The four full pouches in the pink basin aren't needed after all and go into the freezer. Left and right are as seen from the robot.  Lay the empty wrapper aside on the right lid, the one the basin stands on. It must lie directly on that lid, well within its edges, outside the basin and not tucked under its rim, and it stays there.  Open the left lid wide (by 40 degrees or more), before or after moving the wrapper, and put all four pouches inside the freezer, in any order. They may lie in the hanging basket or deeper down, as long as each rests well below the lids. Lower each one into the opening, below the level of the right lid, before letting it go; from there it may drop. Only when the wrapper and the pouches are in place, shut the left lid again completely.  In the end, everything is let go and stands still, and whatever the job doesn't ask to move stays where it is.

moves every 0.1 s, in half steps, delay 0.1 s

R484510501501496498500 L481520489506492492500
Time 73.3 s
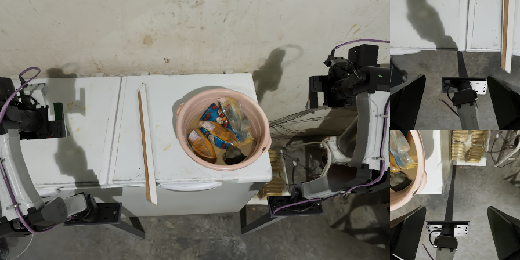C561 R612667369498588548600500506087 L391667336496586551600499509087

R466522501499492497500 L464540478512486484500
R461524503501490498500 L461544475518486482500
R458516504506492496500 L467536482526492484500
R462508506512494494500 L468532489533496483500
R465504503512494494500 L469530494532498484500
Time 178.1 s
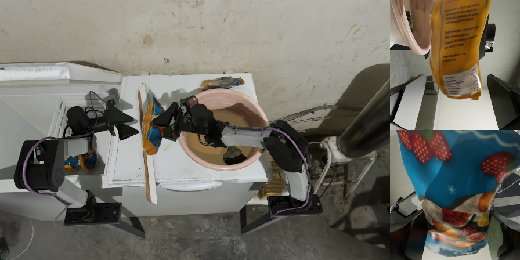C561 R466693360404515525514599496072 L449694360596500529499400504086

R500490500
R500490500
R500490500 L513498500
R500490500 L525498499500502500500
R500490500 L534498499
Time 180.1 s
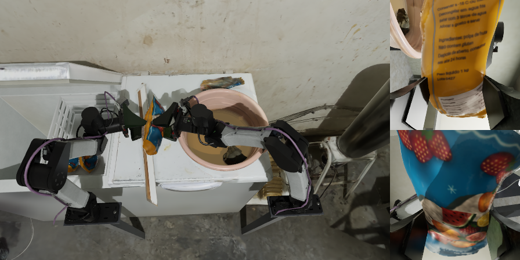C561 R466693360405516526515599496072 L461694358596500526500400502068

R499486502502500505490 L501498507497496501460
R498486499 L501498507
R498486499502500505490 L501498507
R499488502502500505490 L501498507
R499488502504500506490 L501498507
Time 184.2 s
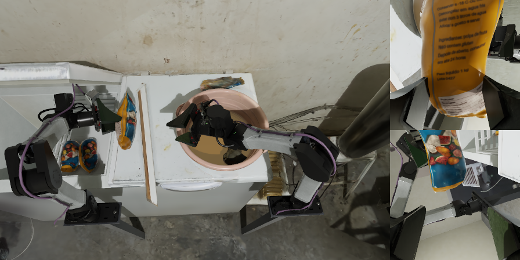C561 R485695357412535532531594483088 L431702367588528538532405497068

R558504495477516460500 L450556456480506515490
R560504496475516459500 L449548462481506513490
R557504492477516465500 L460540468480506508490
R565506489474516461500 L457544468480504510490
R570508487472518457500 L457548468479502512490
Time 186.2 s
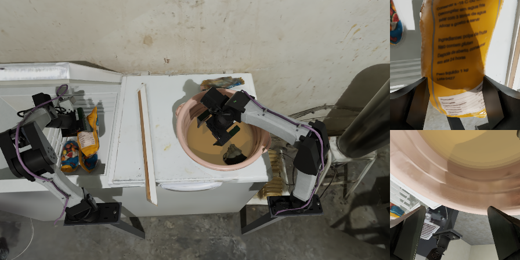C561 R520709361486597521567525430088 L381735374526586544593466511068

R610542460468518451500 L475584488483498527490
R611542458470516452500 L474584485483498527490
R614548457468516451500 L471584486483498527490
R614554453468516451500 L474580485483498525490
R607550449468514456500 L477572482484498523490
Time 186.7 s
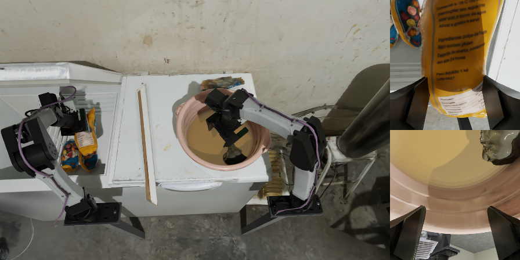C561 R531717362503599513563509423088 L375742378511589543597482514068

R596538448471512459500 L481566480485498522490
R586528450473510463500 L484560479486500520490
R579522451474508465500 L486560478485500517490
R577520451474508465500 L490558475484500515490
R574518451474508467500 L491558473484500515490
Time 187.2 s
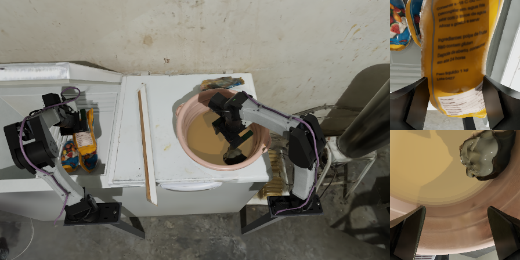C561 R538724361512599508560500420088 L372746380502590544598490517068

R572516452475506468500 L491556473485500513490
R573514451475506468500 L491556473485502513490
R570514452475506468500 L491556473485502513490
R565510452476506471500 L493554472485502513490
R561506452476506471500 L496552471484502510490
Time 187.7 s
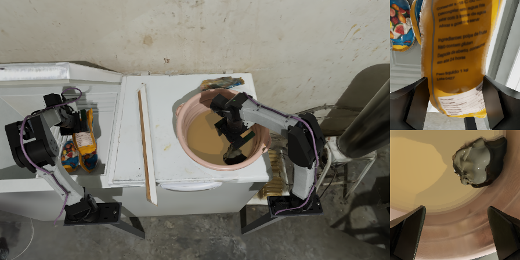C561 R541727361515599506558496419088 L370747380499590543598493517068

R557502452477504474500 L497550470484502510490
R554500453477504474500 L499548471485502508490
R554498453479504474500 L497548470485502508490
R554498453479504474500 L499546471485502508490
R554496453478504476500 L498542472485502508490
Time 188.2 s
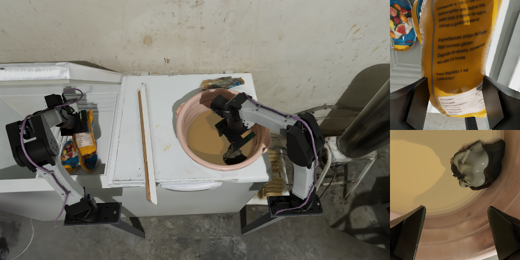C561 R542728361517598505558494418088 L370749380497591542598495518068

R551496454478504476500 L497526479488502506490
R545496457479502479500 L495508491496504505490
R539494461482502482500 L494498499
R531492468486500487500 L497496501
R525492476489500490500
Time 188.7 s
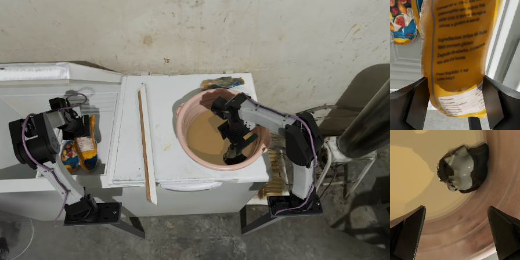C561 R546728358523597499556486418088 L370754377495593537599499517068

R518492482493500492500
R512494488495500496500
R505494494
R501496498
hold
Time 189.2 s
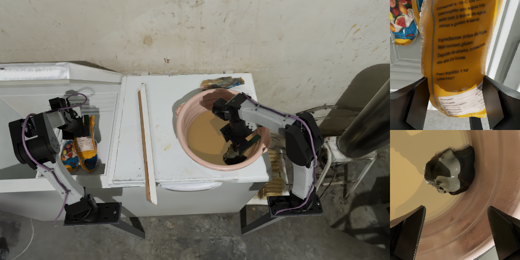C561 R549728355528596495555480419088 L370754377495593537599499516068

hold
R497498501
hold
R497498501
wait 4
R498528499 L499526506498498499490
R502558496 L500554513494498499490
R497556501 L499556515494498499490
R487560509505500507500 L499576521492500498490
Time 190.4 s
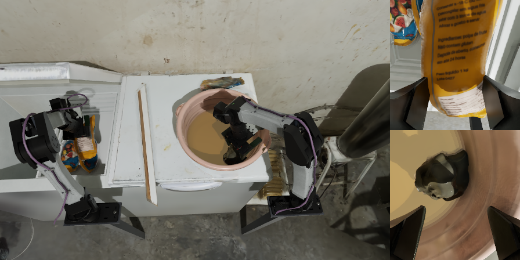C561 R551732353530595493554477419087 L370757377495593536599499516068

R481566513507500508500 L495578533493498501490
R484560510505498507500 L489556541
R487562509505498504500 L487558545500498504490
R489566508 L488566543498498504490
R491558505 L489556537
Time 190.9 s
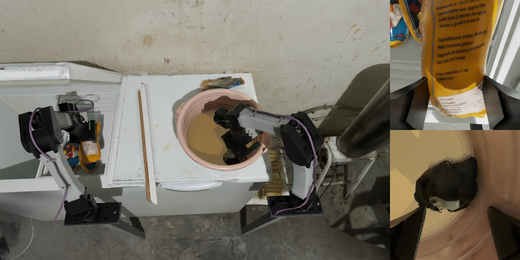C561 R551740354527596496554481418087 L371770379498595530599498515068

R494558504 L492564530496496503490
R495552502 L497562521495496502490
R495552502 L495564524495496502490
R496544500 L497548521
R498540499 L497542516495496502490
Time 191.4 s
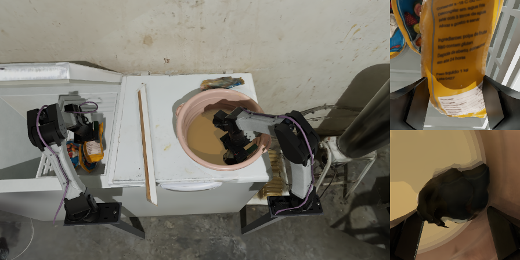C561 R550746355526596497554483417086 L370781383498596528599498515068

R498534499 L498536514495496502490
R498536499 L496540513495496502490
R496538500 L499540506493496501490
R496538500 L502538501493496501490
R496538500 L501536503493496501490
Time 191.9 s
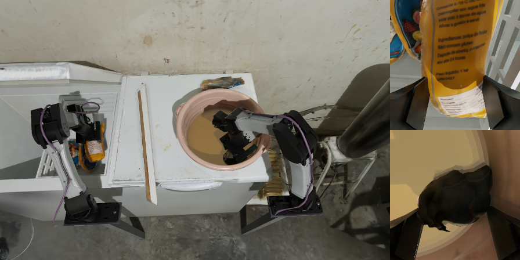C561 R550747355526596497554483417086 L370785385498596528599498515068

R496540500 L501534503494498499490
R496540500 L499534506494498499490
R496540500 L501530503494498499490
R496538500 L501526498493498501490
R496536500 L501522494493496501490
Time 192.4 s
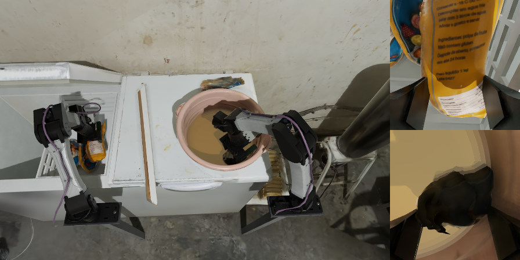C561 R550748355527596497554483417086 L369788387498596527599498515068

R496536500 L503520493493496501490
R496534500 L503520495494498499490
R498530499 L503520495494498499490
R498526499 L503518493494498499490
R498524499 L503510490
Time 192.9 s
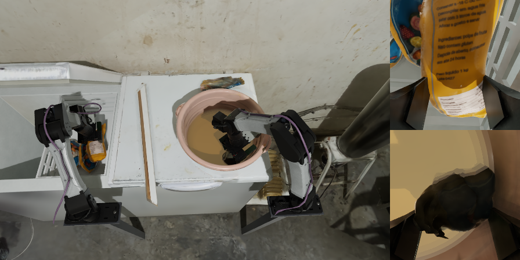C561 R549750355527596497554482417086 L369790387497596527599498516068

R496524498 L502504492
R498522499 L501500494
R499514497 L500500496
R500512496 L502500496
R500510496
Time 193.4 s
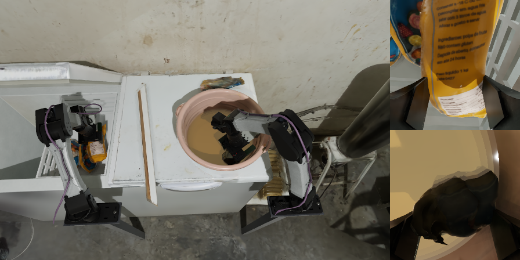C561 R549751356527596497554482418086 L369791387497597525599499517068

R500510496
R500508496
R501508494
R501508494
R501506494
R503506495
R503506495
R503506495
R503506495
R503506495
R503500495
R503496495
R503496495496500498460 L498500499500500500520
R503496495496500498460 L500500500500500500520
R497494501499502502460 L500500500500500500517
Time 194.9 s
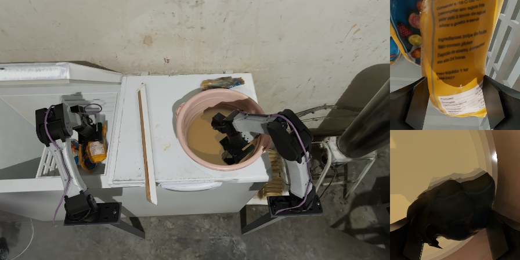C561 R550752355528596496555480418075 L370791387497597525599499517069

R496494500499502502460 L503504490
R496494500499502502460 L504506487
R496494500499500502460 L504506487
R496494500501500503460 L504506487
R492452507505500504490 L506460474502500501500
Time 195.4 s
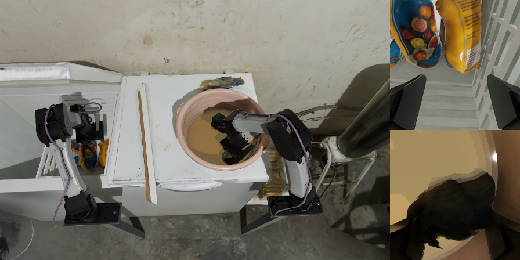C561 R550752355528596496555480418070 L369790388497596526599499516086

R489412514507500508490 L505416462506500501500
R484372523510500511490 L501372465514500502500
R479334530515500514490 L492344489522500504500
R482346523514498513490 L489388499518500504500
R485332522519496516490 L500406482516502499500
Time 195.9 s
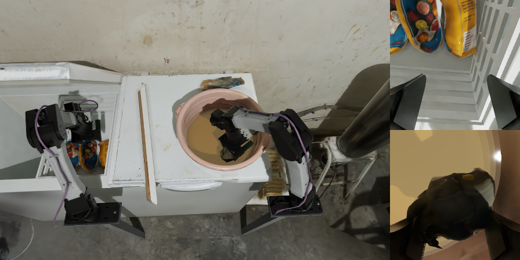C561 R547746358526597498555483418070 L371772383495595532599500517086

R487324523521496517490 L515418460510504494500
R493348514517496515490 L518440458506504492500
R480340528525496521490 L527420475516508490500
R471332537534494525490 L539414479522510486500
R479350530529494523490 L536438475517510488500
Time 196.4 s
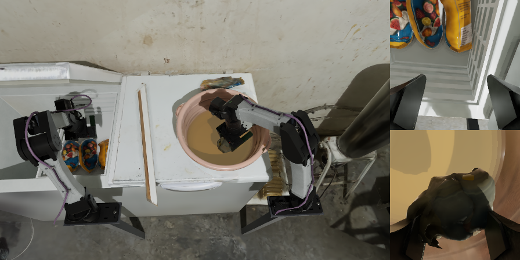C561 R542732363520598504557492418070 L373756378496592539599497516086

R468336543539494530490 L552434479524512483500
R481356531533496523490 L539462488516510485500
R468340543540494528490 L561450480523514480500
R478356536537496524490 L544460497520510485500
R466336548545494531490 L565446489527514480500
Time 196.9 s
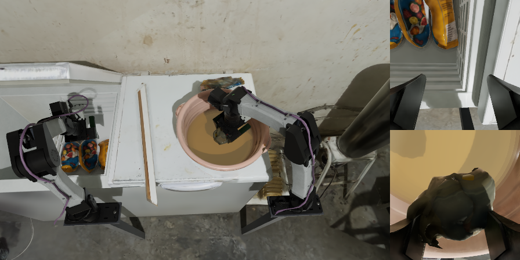C561 R537722368512599512558503419070 L381746372505588547599489511086

R476352537540496528490 L549458504523510484500
R479360530538496527490 L539470506519508487500
R467342542544496532490 L553458505527512482500
R471348537543496530490 L546466502523510484500
R472352535542498529490 L537468507519508487500
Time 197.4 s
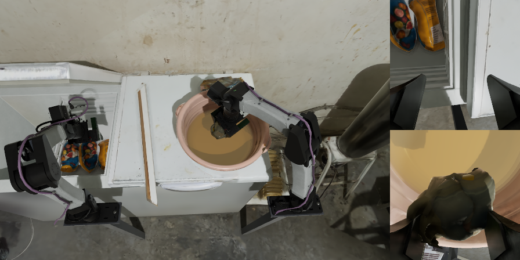C561 R534716372507598518559511420070 L389741369513583554598481506086

R458340542547496536490 L553452510527510484500
R462348537546496533490 L545462508525510485500
R466352535544498532490 L536466508521508488500
R475362530539498530490 L517476519517506493500
R457338544548498539490 L545462508525510485500
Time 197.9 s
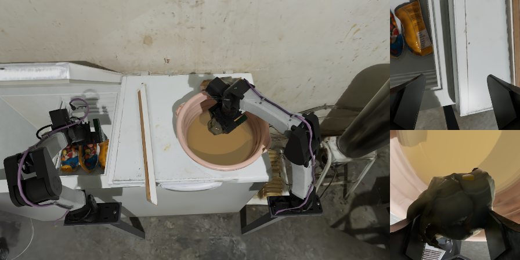C561 R531712374504597523561516422070 L395736367520577560597475500086

R456338545548498539490 L544464506524510487500
R459342543546498538490 L536466508521508488500
R467356537543500534490 L515474519517506493500
R451352537548498539490 L532468511521508488500
R452354535546498538490 L533470509520508490500
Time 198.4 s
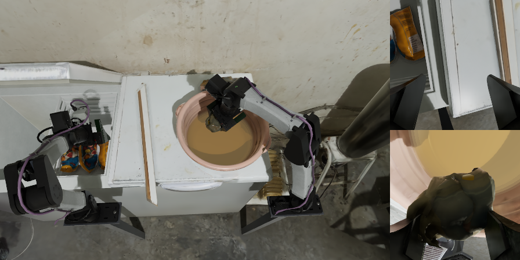C561 R528708376500596527561521423070 L400733366525573564595470496086

R454354536546498538490 L529472509518508491500
R462354537544500537490 L515476516516506494500
R468356538543502536490 L508482515513504495500
R470356539543502536490 L508484515513504495500
R470356539543502536490 L508484515513504495500
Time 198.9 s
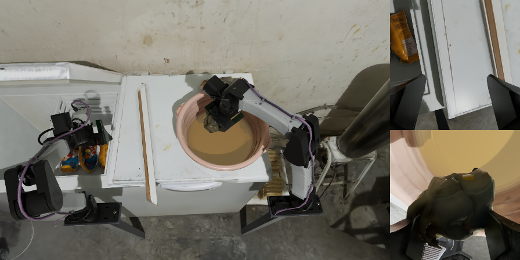C561 R526708375499596529562523425070 L403731366528570566595468494086

R472360535541502535490 L506486512511504496500
R454360531542500538490 L528472502515506492500
R444376524540498537490 L544464492519508487500
R424408515536496535490 L564454487524510483500
R411436506533494533490 L573448486526512479500
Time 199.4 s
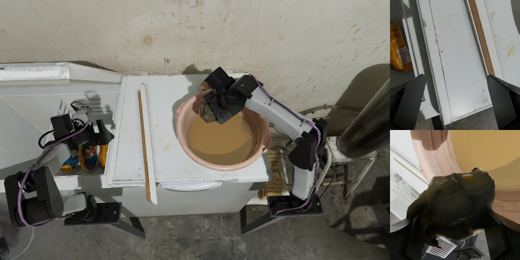C561 R520693379487588545559543431070 L408727366533562571593465487086

R410450503529496532490 L570452489523512480500
R404458505528498534490 L568452488524510478500
R400468510528500534490 L570450487524510478500
R403478513526502533490 L568452488524510478500
R400494514524502529490 L569446491526510479500
